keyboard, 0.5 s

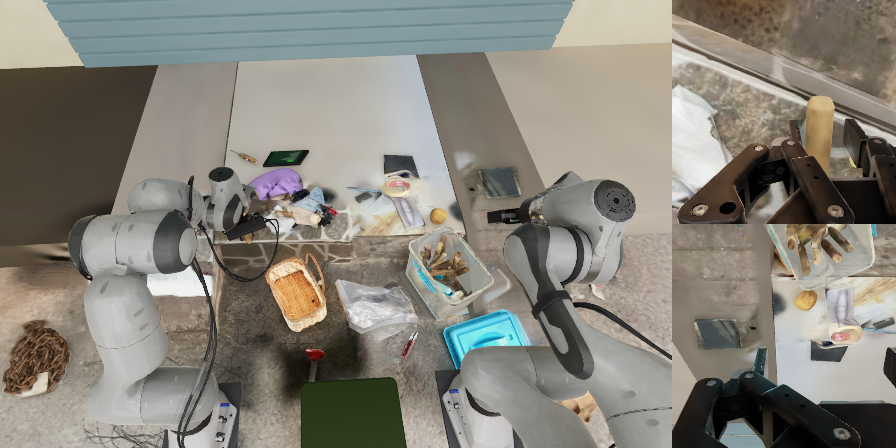R 423 781 511, -4 88 48, -100 -2 -5, 87. L -329 1157 688, 0 100 0, -91 0 -42, 39. Camera 1178, -1 84 54, 100 1 0

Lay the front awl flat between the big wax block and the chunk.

L> d1 f1 x39
